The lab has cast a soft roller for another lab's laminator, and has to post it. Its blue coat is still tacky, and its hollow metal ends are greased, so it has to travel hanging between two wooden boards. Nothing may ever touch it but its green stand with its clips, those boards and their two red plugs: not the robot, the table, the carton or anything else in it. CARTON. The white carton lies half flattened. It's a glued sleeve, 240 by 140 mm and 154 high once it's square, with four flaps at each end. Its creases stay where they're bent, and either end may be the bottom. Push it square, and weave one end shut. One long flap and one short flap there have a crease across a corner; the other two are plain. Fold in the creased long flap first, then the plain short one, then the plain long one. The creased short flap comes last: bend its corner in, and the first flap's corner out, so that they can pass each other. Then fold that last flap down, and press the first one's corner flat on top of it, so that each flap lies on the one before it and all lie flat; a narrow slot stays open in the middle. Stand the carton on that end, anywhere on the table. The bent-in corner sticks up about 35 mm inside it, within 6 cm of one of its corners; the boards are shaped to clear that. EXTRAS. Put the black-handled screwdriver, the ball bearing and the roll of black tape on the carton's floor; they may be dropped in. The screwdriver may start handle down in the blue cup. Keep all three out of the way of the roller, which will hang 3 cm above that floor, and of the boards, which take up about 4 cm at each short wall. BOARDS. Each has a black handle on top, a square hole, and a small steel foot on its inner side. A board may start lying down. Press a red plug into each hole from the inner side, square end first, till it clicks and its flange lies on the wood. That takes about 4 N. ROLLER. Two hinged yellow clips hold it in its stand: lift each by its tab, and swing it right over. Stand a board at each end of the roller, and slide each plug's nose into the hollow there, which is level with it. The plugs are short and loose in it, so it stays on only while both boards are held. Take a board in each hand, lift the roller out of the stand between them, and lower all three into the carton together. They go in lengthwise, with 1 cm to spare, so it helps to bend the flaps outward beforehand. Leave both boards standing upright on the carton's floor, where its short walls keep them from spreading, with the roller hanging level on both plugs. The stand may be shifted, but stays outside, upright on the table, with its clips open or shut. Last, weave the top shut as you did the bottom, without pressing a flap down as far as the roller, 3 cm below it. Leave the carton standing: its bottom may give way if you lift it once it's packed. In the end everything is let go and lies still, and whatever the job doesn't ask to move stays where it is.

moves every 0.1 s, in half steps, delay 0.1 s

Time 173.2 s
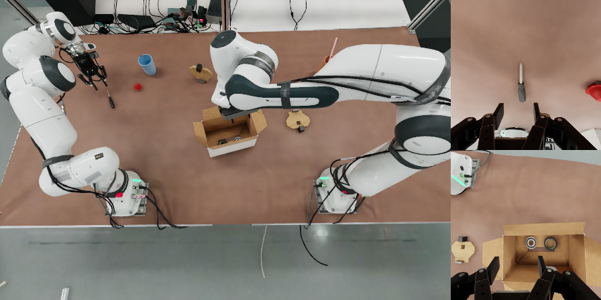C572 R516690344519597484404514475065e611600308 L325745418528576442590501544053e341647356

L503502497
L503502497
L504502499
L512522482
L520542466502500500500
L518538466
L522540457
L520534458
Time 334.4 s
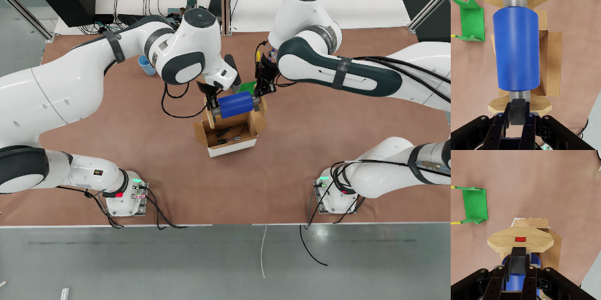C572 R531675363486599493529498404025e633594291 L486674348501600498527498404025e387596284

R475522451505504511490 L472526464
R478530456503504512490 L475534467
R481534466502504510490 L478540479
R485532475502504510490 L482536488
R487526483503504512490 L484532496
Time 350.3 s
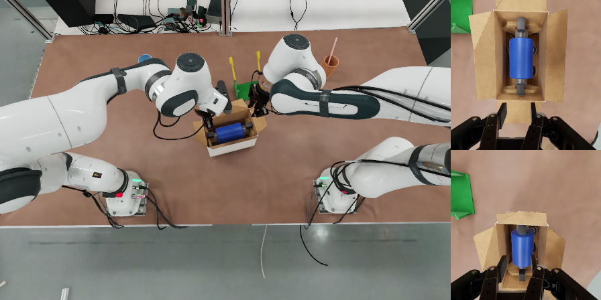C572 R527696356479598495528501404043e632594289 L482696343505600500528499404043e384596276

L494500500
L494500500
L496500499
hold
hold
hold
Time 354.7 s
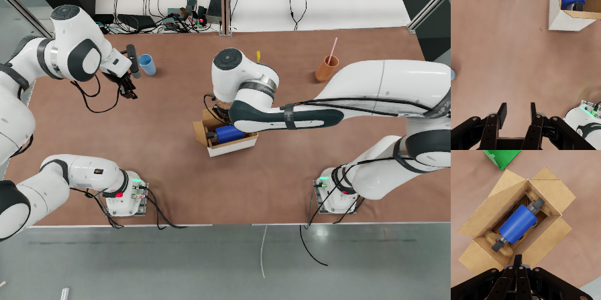C572 R502691340501600500587499450000e613598302 L404684370504600500529499404043e372601254

R496500499 L478500510500502508500
L478500510500500508500
L478500510500500508500
L478500510500500508500
L478500510500500508500
L480500509500500508500
L480500509500500508500
L480500509500500508500
L480500509500500508500
L480500509500500508500
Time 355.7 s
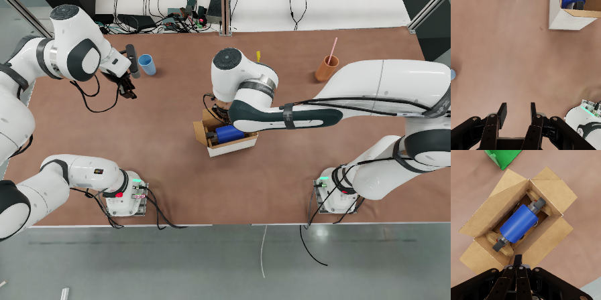C572 R502691340501600500587499450000e613598302 L404684371504600500528499404043e372601254

L484500508500500506500
L489500507
L497500505
L499500504
L501500504
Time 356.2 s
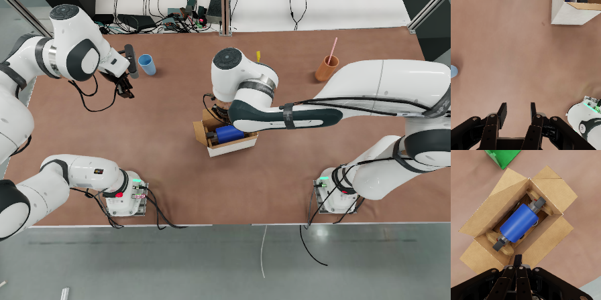C572 R502691340500600499587499450000e613598302 L401683371501600501528501404043e372601254

L501500504
L501500504
L501500504
L501500504
L501500504
L503500505
L503502505
L503502503
L503502503
L503504503
R528504513 L503504503
R555510527 L503504503
R568512532 L503504503
R588514537 L503504503
R601510538 L503504503
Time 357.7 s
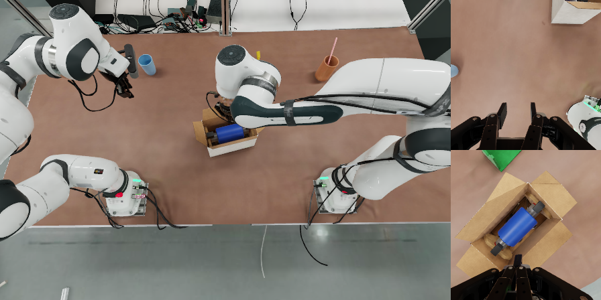C572 R507694344501600498587498450000e615598301 L401683371501600501527501404043e372601255

R599508532 L503502503
R604508533 L503500503
R605508533 L503500503
R598510528
R599510530
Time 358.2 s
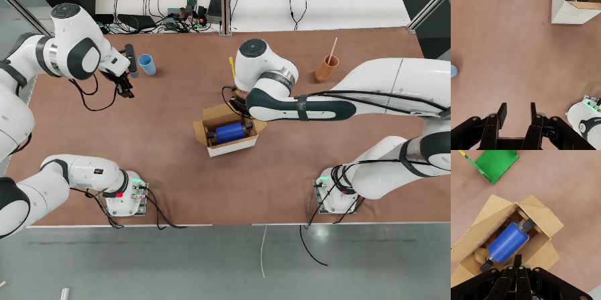C572 R521696352501600498587498450000e622596298 L401684372501600500528500404043e372601255

R601512532
R594510529
R599512530
R601512532
R594510527
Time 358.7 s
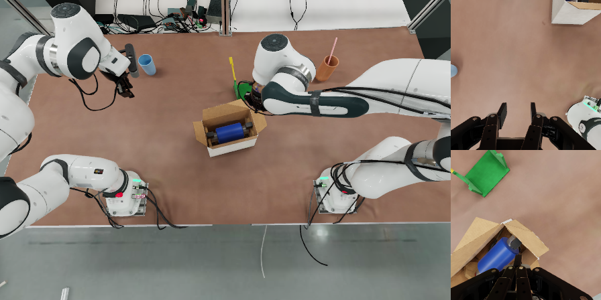C572 R536699359501600498587498450000e628595294 L401684372501600500528500404043e372601256

R594520527
R591530526
R575530518
R556546510
R537558501
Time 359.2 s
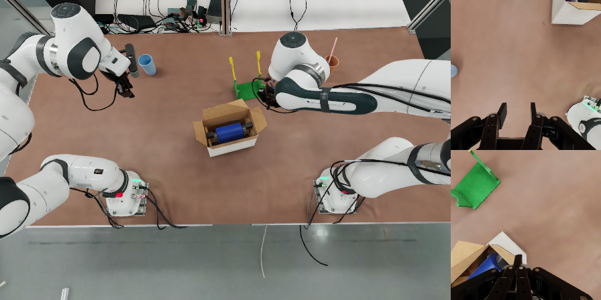C572 R548704365500600498587499450000e632594292 L401684372501600500528500404043e372601256

R526570495
R519580495
R502576493
R485570491
R464532489
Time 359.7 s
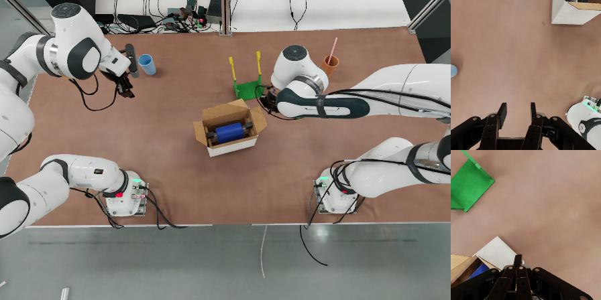C572 R550717364499600499587500450000e630594294 L401684372501600500528500404043e372601256

R450498484
R440474482
R431460481
R432466476501504496500
R434476476499504494500
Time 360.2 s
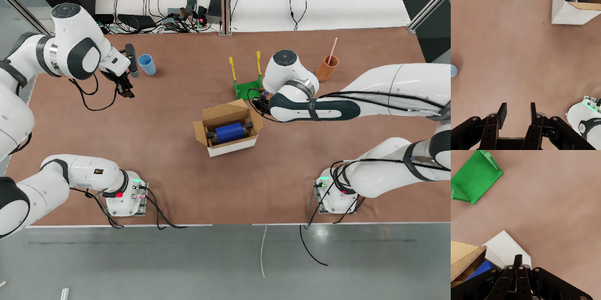C572 R540714362498600500588502452000e627595296 L401684372501600500528500404043e372601256

R454488481499504494500
R475498490499506494500
R499502521499506494500
R518502547499506494500
R520500569500506494500
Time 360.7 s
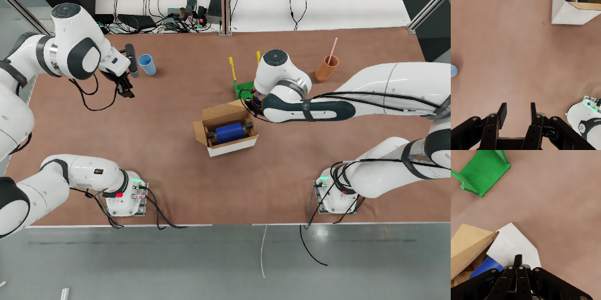C572 R534713361498600500587502451000e624595298 L401684372501600500528500404043e372601256

R518500586500504494500
R504500588500500492500
R489502585500498492500
R473504555500498492500
R463506524500498492500
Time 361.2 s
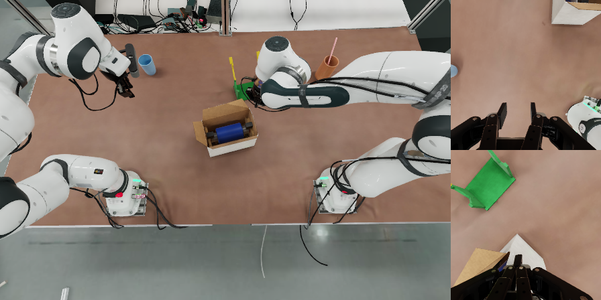C572 R534713374497600500586503449000e621597304 L401684372501600500528500404043e372601256

R462508497500498492500
R462506481502498491500
R468508471502500491500
R475512465502502491500
R485516467502502491500
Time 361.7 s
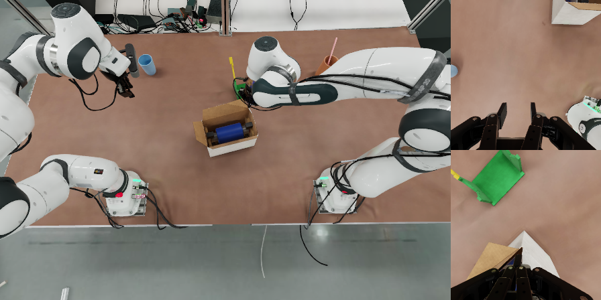C572 R526715372497600499587502451000e616598308 L401684372501600500528500404043e372601256

R493522467502504491500
R500518477504504493500
R505514486504504493500
R509510494505504495500
R509508496505504495500
